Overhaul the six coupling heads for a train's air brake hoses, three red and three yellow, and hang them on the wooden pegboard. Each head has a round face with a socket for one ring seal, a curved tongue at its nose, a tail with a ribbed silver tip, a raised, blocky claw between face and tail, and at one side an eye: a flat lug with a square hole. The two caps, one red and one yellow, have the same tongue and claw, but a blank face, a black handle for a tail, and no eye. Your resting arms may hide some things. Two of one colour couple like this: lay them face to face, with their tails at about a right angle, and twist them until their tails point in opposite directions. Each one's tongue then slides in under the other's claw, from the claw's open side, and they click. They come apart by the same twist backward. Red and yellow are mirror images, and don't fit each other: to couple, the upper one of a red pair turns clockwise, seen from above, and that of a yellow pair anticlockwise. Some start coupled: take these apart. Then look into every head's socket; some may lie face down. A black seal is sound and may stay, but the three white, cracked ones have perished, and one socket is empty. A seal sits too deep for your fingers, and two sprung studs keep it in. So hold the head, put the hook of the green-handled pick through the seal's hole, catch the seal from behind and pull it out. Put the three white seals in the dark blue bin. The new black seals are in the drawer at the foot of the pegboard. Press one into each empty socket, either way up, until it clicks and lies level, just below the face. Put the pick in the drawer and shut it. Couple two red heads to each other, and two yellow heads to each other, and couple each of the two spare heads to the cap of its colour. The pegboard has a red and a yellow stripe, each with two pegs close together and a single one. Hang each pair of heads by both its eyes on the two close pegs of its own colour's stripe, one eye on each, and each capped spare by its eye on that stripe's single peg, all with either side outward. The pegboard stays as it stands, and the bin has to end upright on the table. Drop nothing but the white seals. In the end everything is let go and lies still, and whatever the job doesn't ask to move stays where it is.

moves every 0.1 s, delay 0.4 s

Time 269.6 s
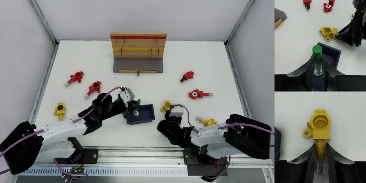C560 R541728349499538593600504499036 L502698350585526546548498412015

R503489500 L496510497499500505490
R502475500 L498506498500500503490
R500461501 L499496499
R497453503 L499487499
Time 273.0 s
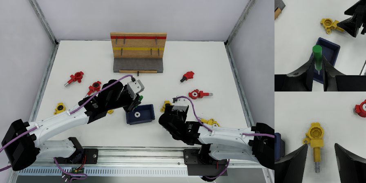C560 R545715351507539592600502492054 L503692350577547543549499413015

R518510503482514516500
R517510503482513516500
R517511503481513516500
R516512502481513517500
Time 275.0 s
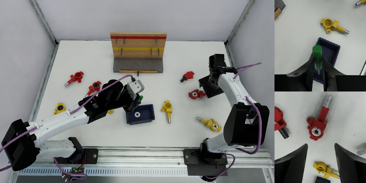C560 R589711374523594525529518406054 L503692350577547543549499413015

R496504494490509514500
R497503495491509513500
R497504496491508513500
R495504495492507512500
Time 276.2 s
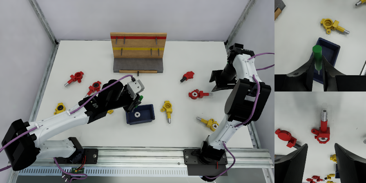C560 R599710379506600503499503400054 L503692350577546543549499413015

R491504495497501506500
R494504496498501504500
R496502497499501503500
R499501498
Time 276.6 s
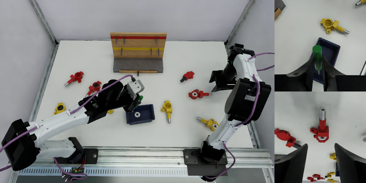C560 R598710378504600502499502400054 L503692350577546543549499413015

R500501498
R500501498
R500501498
R500501498
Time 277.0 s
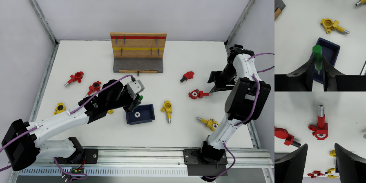C560 R597711378499600501498501400054 L503692350577546543549499413015

R500501498
R500501498
R500501498
R500501498
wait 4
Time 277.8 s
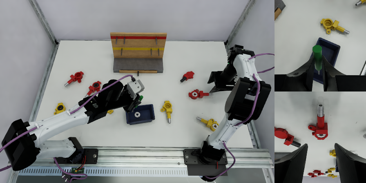C560 R597711377499600500498500400054 L503692350577546543549499413015

R501504500
R500510500
R501522501500500498500
R502531505
R503524508503500497500
R505525510503500497500
R505525511503500497500
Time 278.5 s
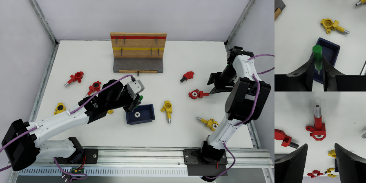C560 R596714375498600498498498400054 L503692350577546543549499413015

R505527510503500497500
R504526508502500498500
R504522509502500498500
R504518509502500497500
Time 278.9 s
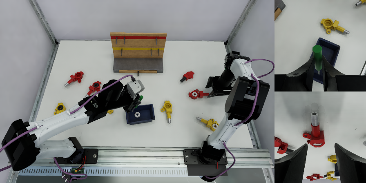C560 R596720375498600498497498400054 L503692350577546543549499413015

R503515508502500498500
R503514506
R503514506
R503514506
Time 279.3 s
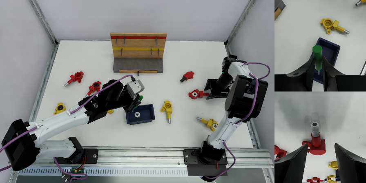C560 R596727376499600499497499400054 L503692350577546543549499413015

R502512505
R502510505
R502509505
R502508505
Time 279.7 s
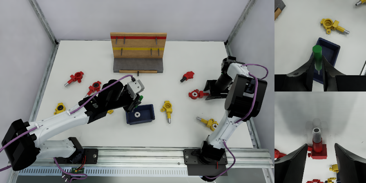C560 R597730376499600499497499400054 L503692350577546543549499413015

R501508504
R501507504
R501506503
R502506503
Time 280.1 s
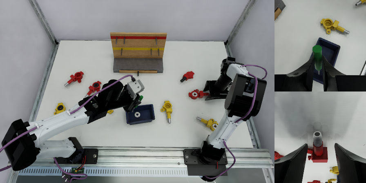C560 R597731377499600500497500400054 L503692350577546543549499413015

R502505503
R501505503
R501503502
R501501502
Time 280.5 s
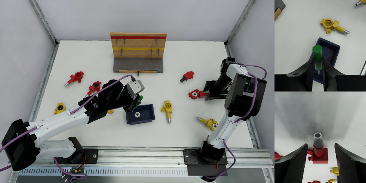C560 R597731377499600500497500400054 L503692350577546543549499413015

hold
hold
hold
hold
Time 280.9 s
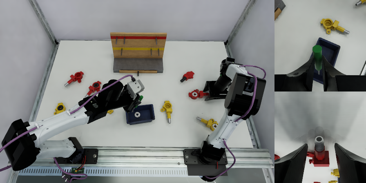C560 R597733377500600500497500400054 L503692350577546543549499413015

R499499500500500500460 L500496499502500498490
R499499500500500500460 L500491498503500496490
R499499500500500500460 L499482496506500490490
R500499500500500500484 L498472493509501485490
R500499500500500500485 L498464491511501480490
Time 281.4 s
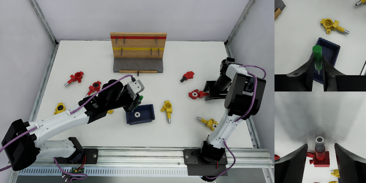C560 R597733377500600500497500400043 L503692350577546543549499413015

R500500500500500500485 L500457492512500477490
R499493500 L502457492512501477490
R499487500 L503458491512501477490
R499475500500498500490 L503464492510501480490
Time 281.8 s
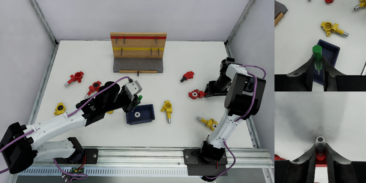C560 R597733377500600500497500400017 L502687349581536546549501413015

R499463501501496500490 L502470493508501483490
R495458503502490500490 L502478495505501488490
R490458502503483500490 L501486496503501493490
R478462498502476500490 L501491496501501496490
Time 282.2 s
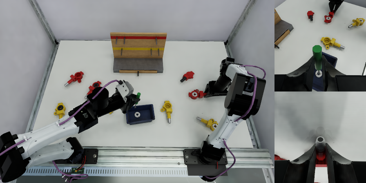C560 R597733377500600499497499400017 L502678347586514549549501413015

R469466495502472500490 L501495496
R462470494502472500490 L501496496
R459471493503474501490 L501496496
R466474495504479501490 L500497497
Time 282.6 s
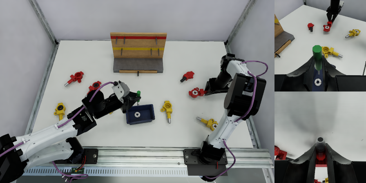C560 R594725377500600498507498400017 L502673347587505549549501413015

R466475495504481501490 L500498498
R464477495503482501490
R459478494503481501490 L500502499
R456478494503481502490 L500503500
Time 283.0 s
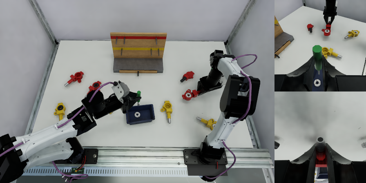C560 R581721375500600496533496406017 L502672347587504549549501413015

R456478496504482502490 L500502500
R456477497504483502490
R468478499504488502490
R467479499504488503490
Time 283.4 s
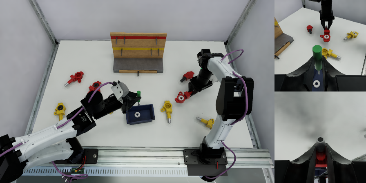C560 R569720372501600495550495414017 L502672346587503548548500412015

R466481498503489503490
R459482497503487503490
R464484498502489503490
R464487497501489503490
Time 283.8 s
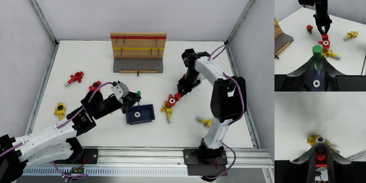C560 R556718370502600496563496423017 L502672346587503548548500412015

R464491496500489502490
R458492495499487502490
R464492496499489502490
R463492496499489503490
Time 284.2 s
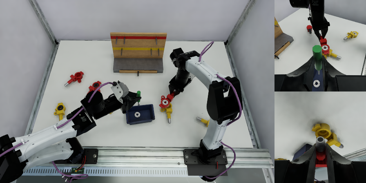C560 R545714369501600499574498432017 L502672346587503548548500412015

R464492496499489503490
R458492495499486503490
R466492495499489503490
R465492494499487503490
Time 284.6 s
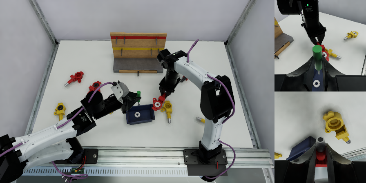C560 R534714367502600498581498442017 L502672346587503548548500412015

R465492493498485503490
R464492495498484503490
R460494493498480503490
R464495491498479503490
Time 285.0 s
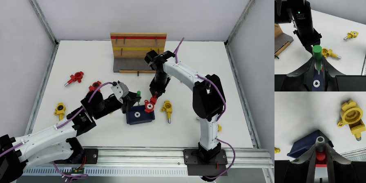C560 R522715365502600498588497453017 L502672346587503548548500412015

R472494493497481503490
R477494494497480503490 L500504500
R482494495497480502490 L500507500
R486494495497482502490 L500508500
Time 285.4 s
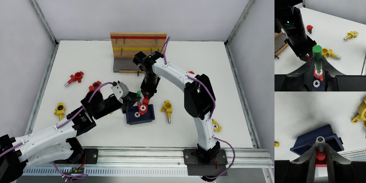C560 R510715365502600499595498468017 L502672346587503548548500412015

R490494494497485502490 L500510500
R495493495497488502490 L501508501
R497492497498490503490 L501506501
R496492498498491503490 L501504501502500497490
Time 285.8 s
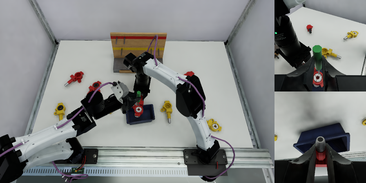C560 R504716364502600498599498485017 L502674346587505548548500412015

R496493498498493503490 L501503501502500497490
R496493498498495503490 L501502501502500497490
R497493498498497503490 L501500501502500497490
R497493498498497503490 L501498501502499497490
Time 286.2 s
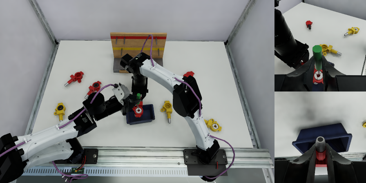C560 R503716363503600498600497494017 L502678346587507548548500412015

R497494499499498503490 L500496501502499497490
R498496499 L500495501502500497490
R499498499 L500495501502500497490
L500495501502500497490
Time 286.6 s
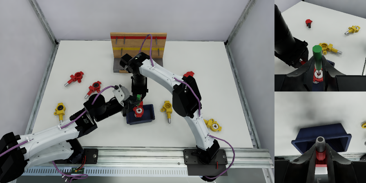C560 R503715363502600497600498497017 L502680346587507548548500412015

L500496502502499497490
L500496502
L500497502
L500498501
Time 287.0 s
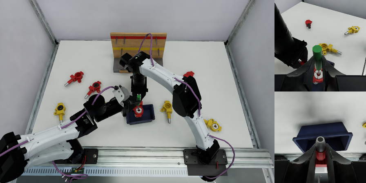C560 R502714363501600496600499498017 L502680346587505548548500412015

hold
hold
hold
hold
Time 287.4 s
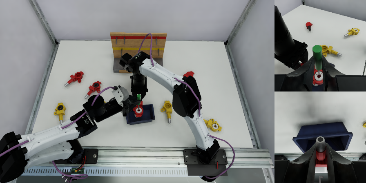C560 R502714363501600496600499498017 L502678346588502548548500412015

L500503500
L500506500
L500510500
L500511501
L501508501
L501504501
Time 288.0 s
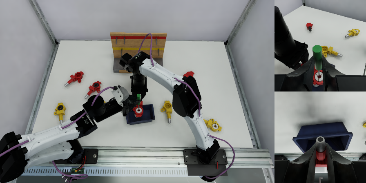C560 R502714363501600496600499498017 L502679346587503549549500413015

L501502501
L500500501
L500501500
L500501500
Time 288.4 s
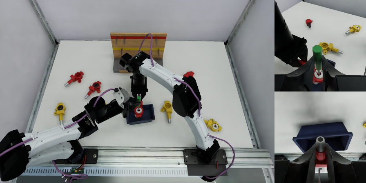C560 R502714363501600496600499498017 L502683346587505549549500413015

L500501500
L500501501
hold
L501498500
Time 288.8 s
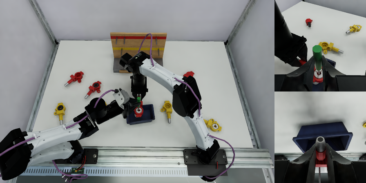C560 R502714363501600496600499498017 L502685346587504549549500413015

L501497500
hold
hold
hold
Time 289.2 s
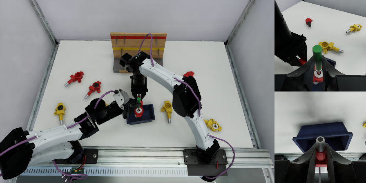C560 R502714363501600496600499498017 L502686346587503549549500413015

hold
L500501500
L500502500
L499505500
L499508500
L499510500
L500510499
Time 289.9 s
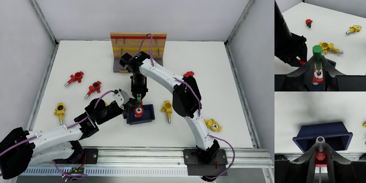C560 R502714363501600496600499498017 L502685346587503549549500413015

L500508500
L500505500
L500504500
hold
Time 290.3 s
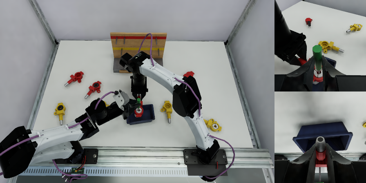C560 R502714363501600496600499498017 L502689346587504549549500413015

hold
hold
hold
hold
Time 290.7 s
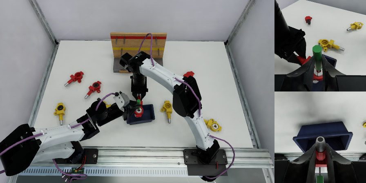C560 R502714363500600496600499498017 L502691346587503549549500413015

hold
L501502501
L503503502
L505502503
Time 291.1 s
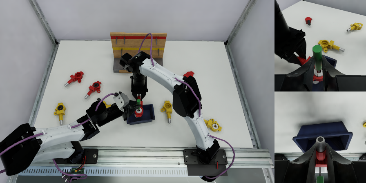C560 R502714363501600496600499498017 L502690346587502549549500413015

L506502503
L506502503
L507502503
L506501503
L504501502
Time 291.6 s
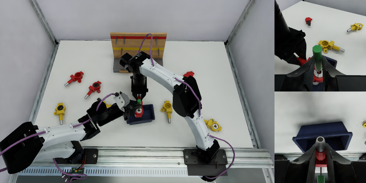C560 R502714363501600496600499498017 L503691347587501549549500413015

R498499499 L503499502
R497499499 L503497502
R497499499 L503493501
R497499499 L503489501
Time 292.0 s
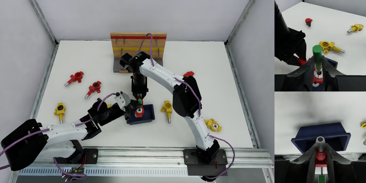C560 R503714363502600497600498498017 L504691347587501549549500413015

R497499499 L502486501499500501490
R498499500 L501483501500500499490
L501480501502500498490
L502478500503500496490
R500500502 L502475500503500496490
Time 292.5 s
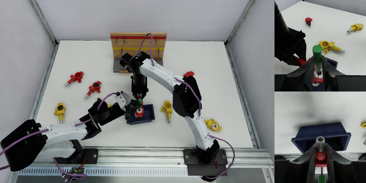C560 R502714363501600496600499498017 L504691347587503549549500413015

R501500502 L502473500504500495490
R501500503 L501471501504500494490
R501500503 L500471501504500494490
R502500503 L499465500506500492490
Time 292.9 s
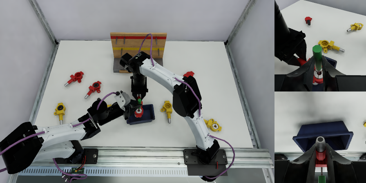C560 R502714362500600495600500498017 L503690347587503549549499413015

R502501503 L498459499507500490490
R502502503 L497455498508500488490
R502502503 L496455498508500488490
R501502502 L497463499506500490490
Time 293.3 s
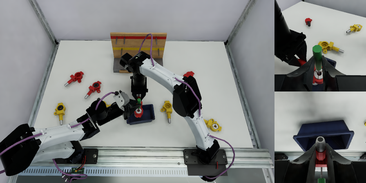C560 R502714362499600494600501498017 L502688346587502549549499413015

R501501502 L497470500505500492490
L499477500503500495490
L499481501503500496490
L500483501502500497490
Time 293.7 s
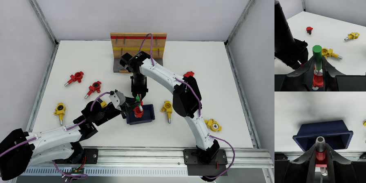C560 R502714362500600495600500498017 L501681345587492549549500413015

L500484501502500497490
L501485501502500497490
L501485501502500497490
L501486501502500498490
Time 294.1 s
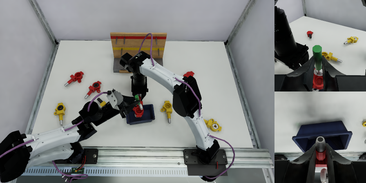C560 R502714362501600496600499498017 L501678345587488549549500413015

L500489501
L500495500
L500503500
L500506500
L501506500
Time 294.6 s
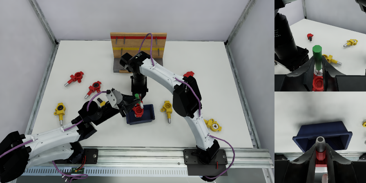C560 R502714363501600496600499498017 L501673345586485548549500413015

L501505500
L500503500
L500502500
hold
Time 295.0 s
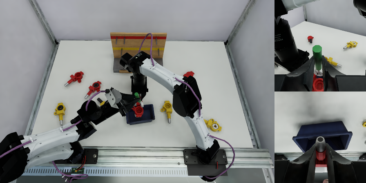C560 R502714363501600496600499498017 L501673345586484548549500413015

hold
hold
R506501495
R513501491
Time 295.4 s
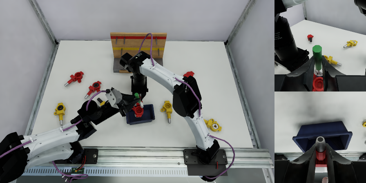C560 R502714363501600496600499498017 L501673345586486548549500413015

R527498486499499500490
R536492484500497501490
R531489491501497502490
R530485505502494502490
R528484516502490502490
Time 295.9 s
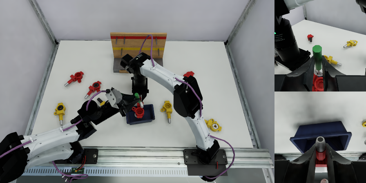C560 R505716360502600494600498498017 L501674345586486548549500413015

R532485519500487500490
R536481522500485500490
R536476524501483500490
R537475524501482500490
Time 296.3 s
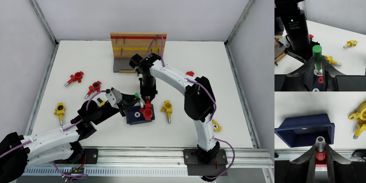C560 R514711359500600496600500501017 L501674345586486548549500413015

R529482515500485499490
R532486514500484498490 L502503500
R534489514500483498490 L503506500
R538487518501481499490 L504508500
